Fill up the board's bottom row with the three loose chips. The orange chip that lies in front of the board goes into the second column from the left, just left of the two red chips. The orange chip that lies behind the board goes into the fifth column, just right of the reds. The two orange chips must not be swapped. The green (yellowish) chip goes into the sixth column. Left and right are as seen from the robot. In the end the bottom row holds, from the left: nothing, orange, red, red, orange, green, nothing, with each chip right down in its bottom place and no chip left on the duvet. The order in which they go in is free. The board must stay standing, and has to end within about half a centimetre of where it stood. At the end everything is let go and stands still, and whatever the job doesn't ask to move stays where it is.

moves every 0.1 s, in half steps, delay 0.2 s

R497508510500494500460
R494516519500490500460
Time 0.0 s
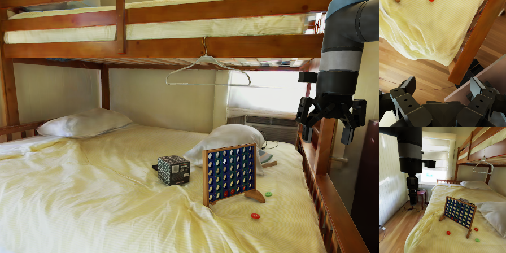C510 R580530380499600499600501505085

R486542543497474499460
R481566564497458497490
R474598588496440495466
R469622604494428496480
R466640614494418494491
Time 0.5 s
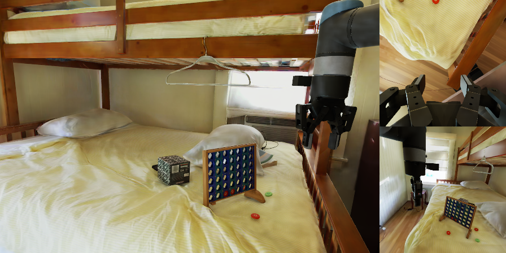C510 R579533385499600499599501515050

R464650619494412494491
R463656622492410494500
R461658622492408494500
R459658623492408496500
R458654626492408496500
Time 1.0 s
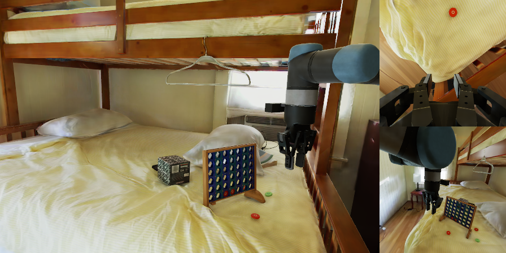C510 R574552403502600497584499554036

R455650629493408498500
R452648632494408500500
R451644630494410502500
R452640626494412502500
R459628606497422503500
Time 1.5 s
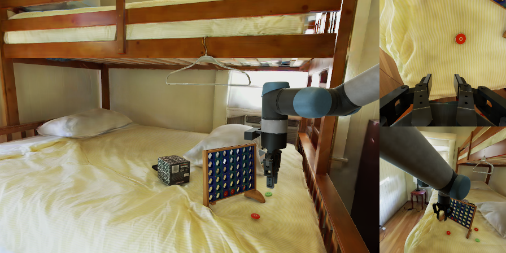C510 R567575422505600496550501587036

R465618587497432503500
R477596559499448503500
R486576537498462501500
R492552520498476501500
R497532510498486501500
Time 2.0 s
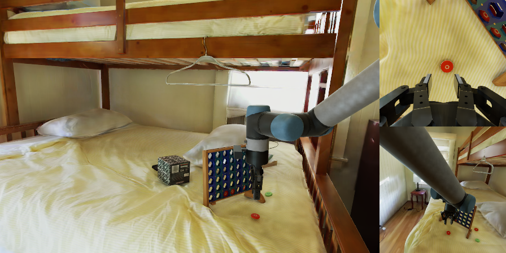C510 R561593438505600496513503599036

R499518503500494500500
R500510500
R499506498
R501506497
R501506496
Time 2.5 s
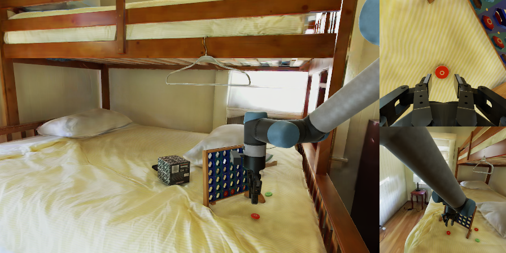C510 R560597440505600497506503600036

R501506496
R501504496
R501502497
hold
hold
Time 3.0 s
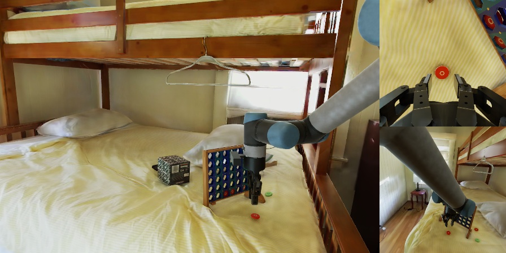C510 R560598440505600497506503600036

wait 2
R502512499497498499500
R504522499496494495500
R508538499493490492500
R510548499492488490500
R511556500492488490500
R511560500493488492500
R509554501495490493500
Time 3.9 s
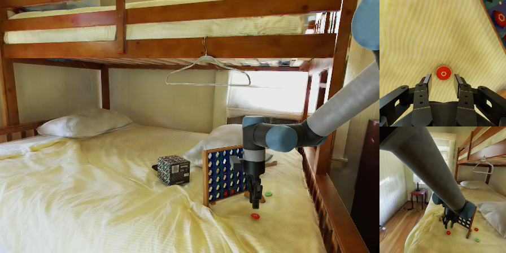C510 R561602439508599494503506600036

R507546502497494497500
R503534503
R501524502
R501516502
R501510502
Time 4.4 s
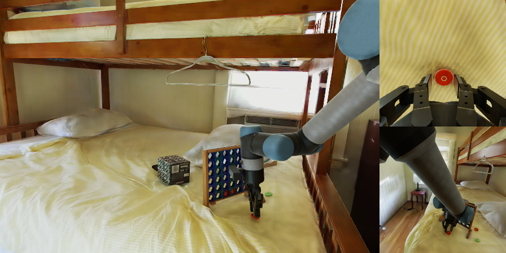C510 R563610439512599492499508600036

R501506502
hold
hold
hold
hold
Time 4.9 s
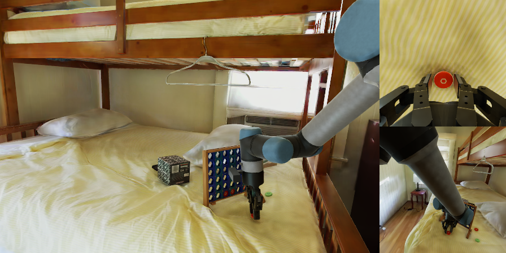C510 R563611439512599492499508600036

hold
R500498500500500500464
R500498500500500500464
R500498500500500500464
R500498500500500500465
R500500500500500500472
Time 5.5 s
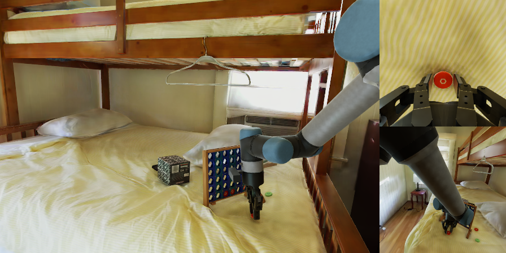C510 R563611439512599492498508600032

R500498500500500500472
R500498500500500500472
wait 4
R498492501503502503490
R498484501505506509490
R489460506514516522490
R483438511522526537490
R467410516532536552490
R456390520538546565490
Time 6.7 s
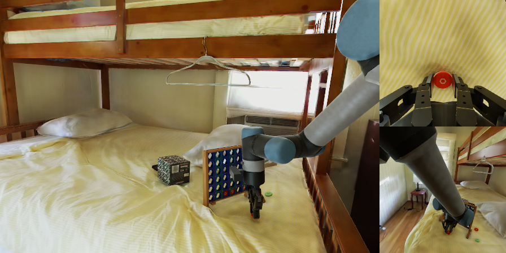C510 R562610439508599494501506600029

R446374521543550574490
R438364522545554577490
R433358522548556581490
R433354520548556581490
R432352518548556581490
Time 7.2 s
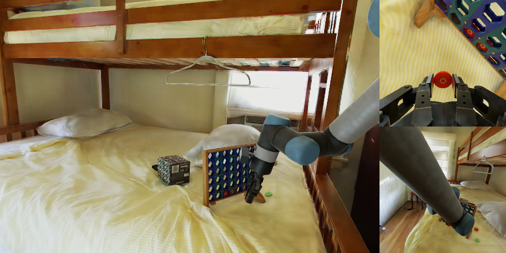C510 R556595442476596515525491597029

R433350515549554582490
R436350512549554582490
R439348509549554582490
R443354506548552581490
R446360502547550579490
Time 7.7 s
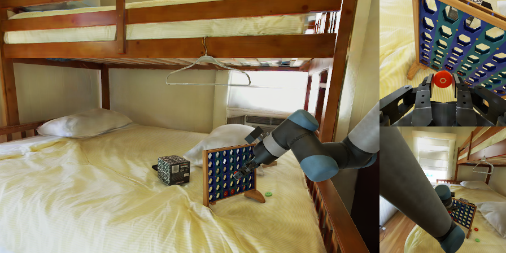C510 R546574446450572548557485581029

R454378502542544570490
R460394502537538563490
R469422503528528549490
R476442504522520537490
R482464504514512522490
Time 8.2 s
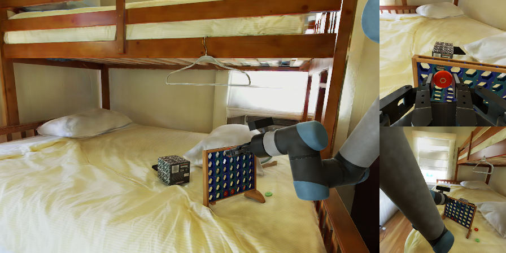C510 R538554447445537575579495561029

R488478502509508514490
R492486501505504507490
R494492500
R494494500
R496496499
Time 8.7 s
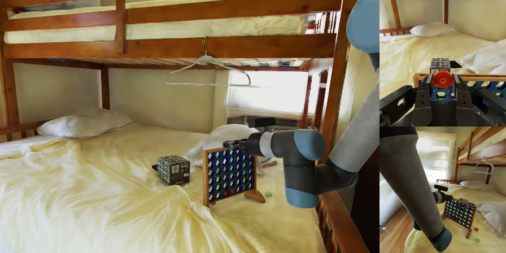C510 R536549447447524581584500555029

R496496499
hold
hold
hold
hold
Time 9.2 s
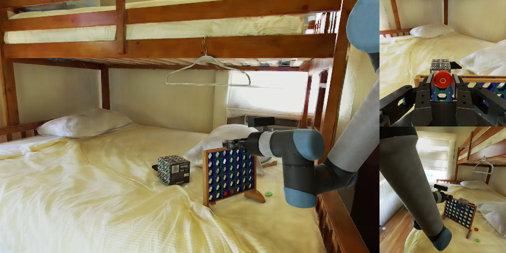C510 R536548447447524581584501555029

hold
R492504513
R483508525
R472512542503502501490
R462516554
R463516556
R464516553
R472514540
R480512528
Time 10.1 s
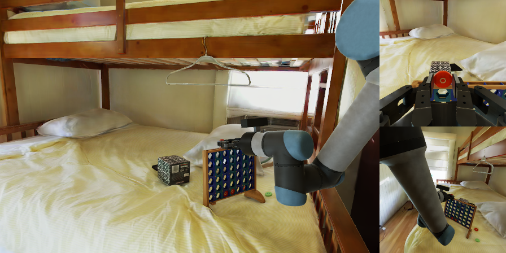C510 R532550453447522582584501554029

R489508517
R493506511
R498504505
R499504503
hold
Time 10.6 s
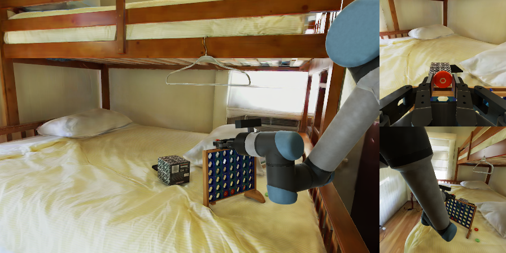C510 R529551458447522582584500554029

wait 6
R500502500
R500504500
hold
R500504500
R500504500
R500504500
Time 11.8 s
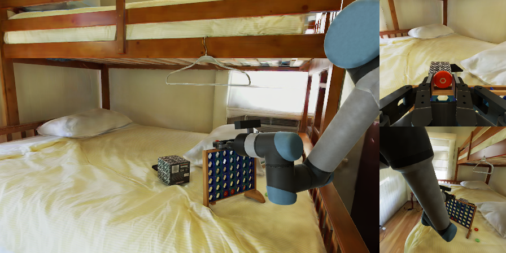C510 R529552458447523582584501554029

R499506498
R501506497
R501506497
R502504499503500501514
R502502499501500502507
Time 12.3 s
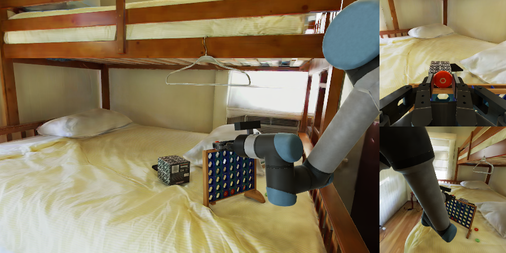C510 R529553458447523582584501554029

R502502499501500502507
R502500499500500500507
hold
hold
hold
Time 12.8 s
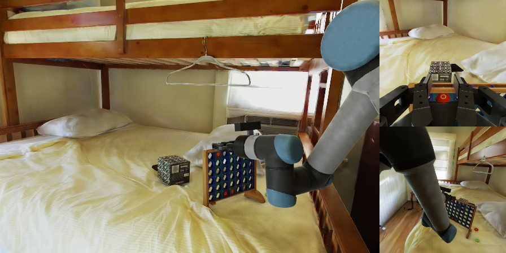C510 R529553458447522582584501554036

hold
hold
hold
hold
hold
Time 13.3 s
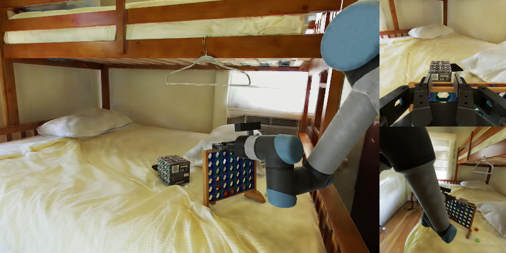C510 R529554458447522582584501554036

hold
hold
hold
hold
hold
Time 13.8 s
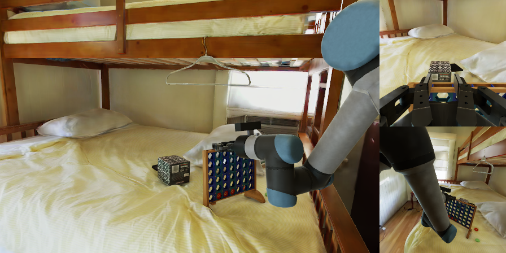C510 R529553458447522582584501554036

R501496497499502503500
R504490494497506503500
R525484487487516507500
R544480480479526512500
R584492479464542519500
R617504477454552525500
R643528483447560530500
R658546490442566534500
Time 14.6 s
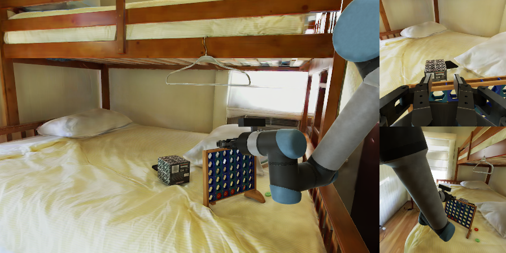C510 R534551456455527585589509545036

R664564501439568532500
R663578510437568533500
R658588520435568532500
R652594528432568531500
R643600536430570529500
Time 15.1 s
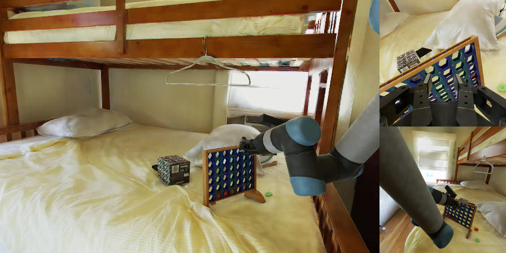C510 R557558456477547585594532507036

R634604543427570526500
R620604550426572524500
R608604559425572523500
R592602567424572519500
R581604573423574517500
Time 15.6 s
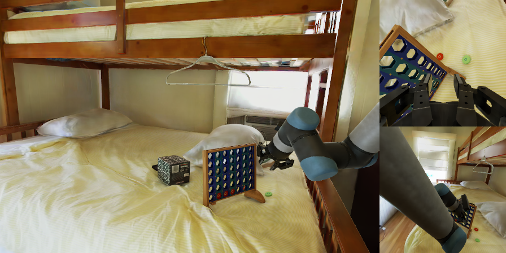C510 R578574461496575567583539461036

R563604580424574512500
R549604584423576511500
R531602587426574507500
R517600589429572504500
R504590577441560500500
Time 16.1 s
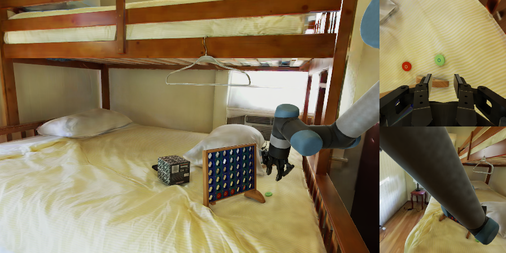C510 R589589473508595531557521421036

R498580566451550499500
R495566546465536498500
R496554531478524497500
R496538518487514498500
R497526510494508500500
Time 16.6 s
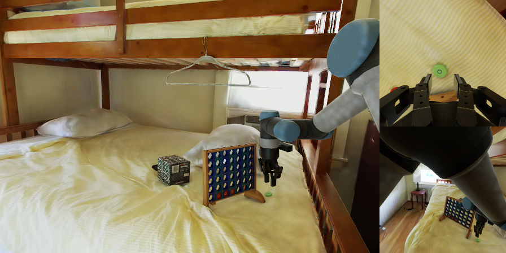C510 R590601484512599499531496405036

R498516505
R499510504
R499508503
R501508502
R501506502
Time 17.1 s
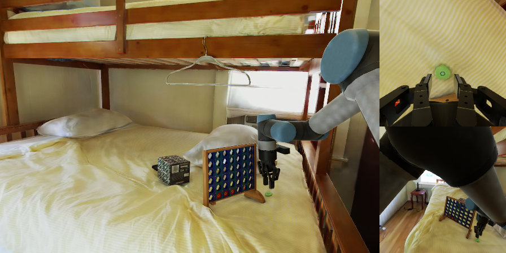C510 R590604485512599495526492404036

R501504502
hold
hold
hold
hold
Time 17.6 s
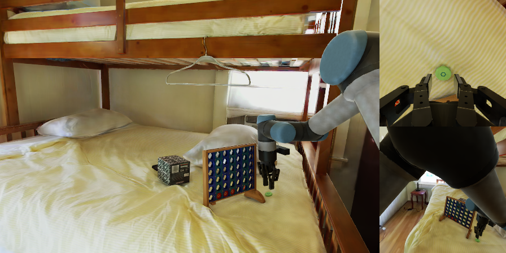C510 R590605485511599495526492404036

R501508497
R501518497497500499500
R503530497
R504540494
R505540496
R505538496
R504532494
R504526494
R502518495
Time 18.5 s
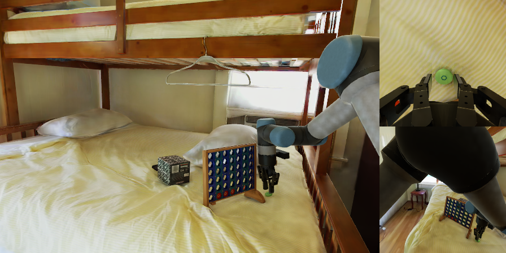C510 R590610485512599494526491404036

R502512495
R501508496
R501506496
R501504496
R501504496
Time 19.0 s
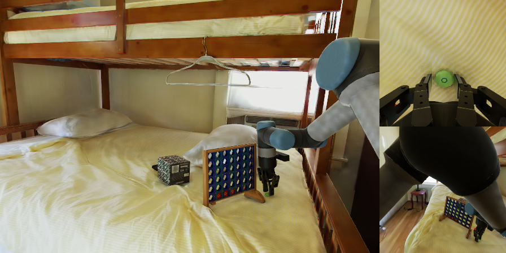C510 R591612485512599494526491404036

R501502497
hold
hold
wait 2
R500500500500500500464
R500500500500500500464
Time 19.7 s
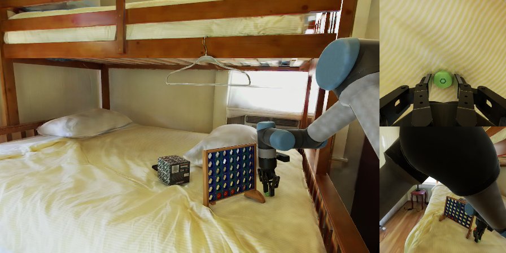C510 R591613485512599494526491404036

R500500500500500500464
hold
R499496498500500500472
R499496498500500500472
R499496498500500500472
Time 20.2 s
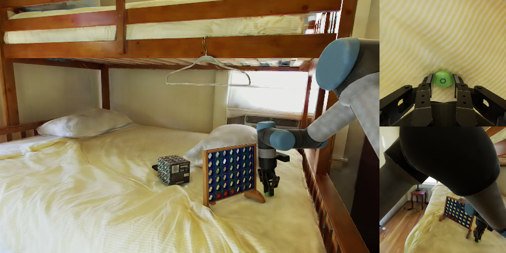C510 R591613485512599494526491404029

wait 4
R500488500502498499490
R498480501504494499490
R505458502513482500490
R510438505521472499490
R516418503534452501490
R522402501547438500490
R519394493558426496490
R512390487566420495490
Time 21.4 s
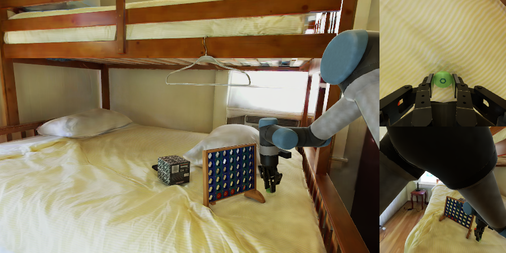C510 R592607485512599502536498407029

R501388478571416491490
R488386472573416489490
R473384467575416484490
R462384460574418482490
R448382457575420479490
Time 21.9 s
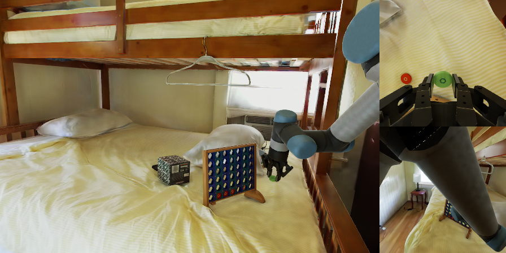C510 R593592483506592538571523433029

R439382454575420479490
R427380452575420477490
R419380451574420476490
R410380451573420474490
R406380451573420472490
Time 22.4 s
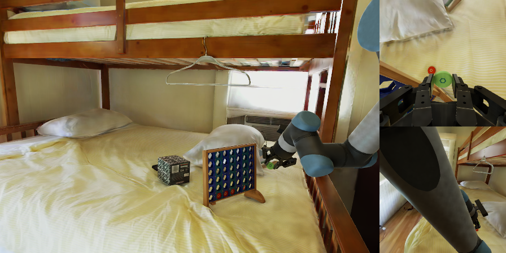C510 R586576477491571570593532480029

R403384456571422472490
R405388460569424473490
R416400468560432477490
R428416477552440479490
R448438487540454486490
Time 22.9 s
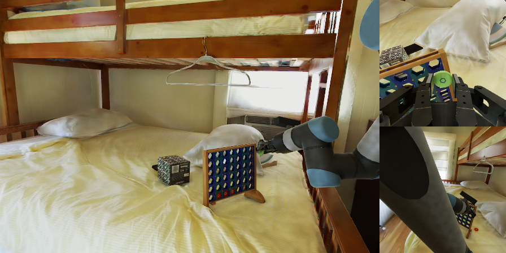C510 R572559470467546582594517529029

R462454495530466489490
R477470500519478493490
R488480502511486496490
R494488502508492497490
R497492503
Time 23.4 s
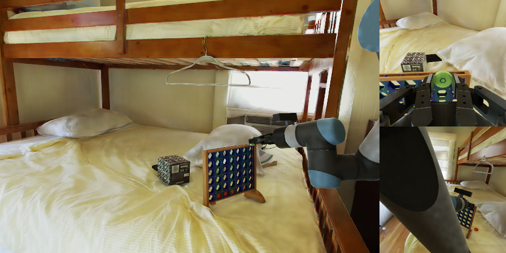C510 R564550468450533580586502552029

R499494503
R499496503
R499496503
hold
hold
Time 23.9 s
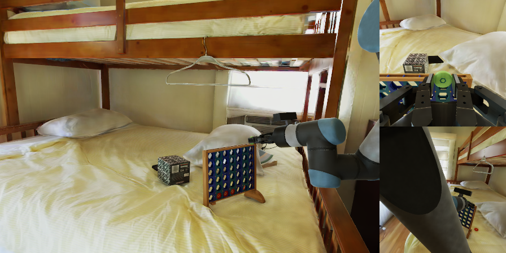C510 R564549468449531580584500554029

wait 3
R493504511
R487508522
R479512535
R469514545
R467514546
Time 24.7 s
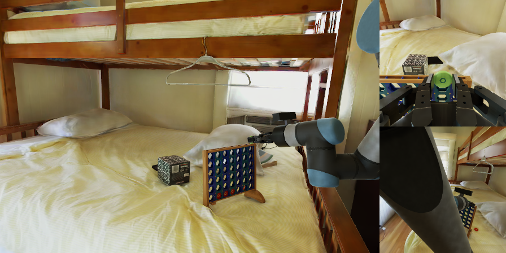C510 R563549470449531580584500554029

R469514543
R475512532
R480510522
R488508513
R491506505
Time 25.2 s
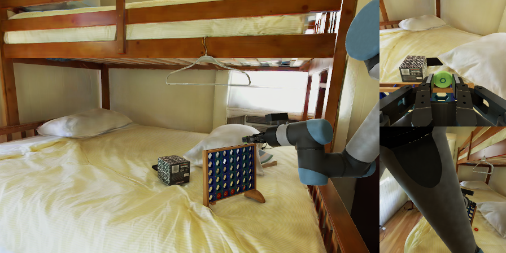C510 R559551476449531580584500554029

R494504502
R496502499
R496502499
R496502499
hold
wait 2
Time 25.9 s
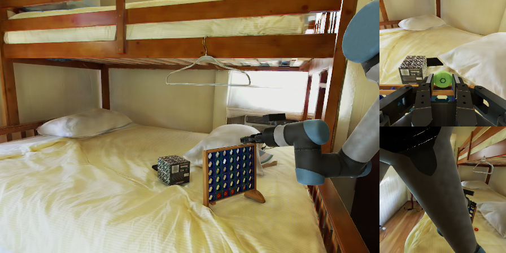C510 R558552477449531580584500554029

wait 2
R502502499
hold
R502504499
R502506499
R502508499
R504510499
R503510497
R500500500
hold
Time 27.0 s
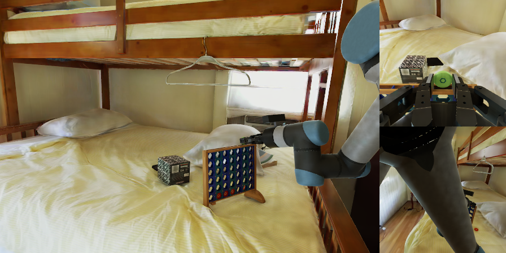C510 R558552477448531580584500554029

hold
R500498500
R500496500
R499494498
R499492498
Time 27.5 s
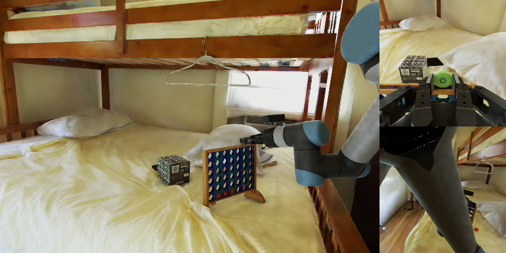C510 R558552477448531580584500554029

R499492498
R499492498
R499494498
R499494498
R499494498
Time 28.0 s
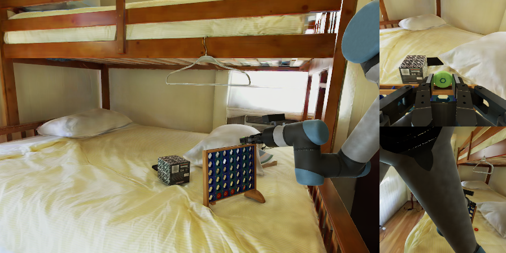C510 R558552477449531580584500554029

R501496497
hold
hold
hold
R500504500
